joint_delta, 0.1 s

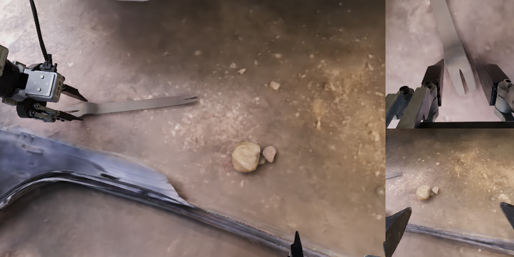R joints -87 53 11 116 36 -21 20, 412 -199 229, 79 15 -60, 19 -98 0, 100. L joints 22 -66 27 -19 4 -25 44, 556 239 16, 26 -51 -82, -97 -15 -21, 35. Camera 262 -69 765, 39 13 -91, 31 -95 0

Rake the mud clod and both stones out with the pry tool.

R500500500500500500500501 L518538495427494534512501
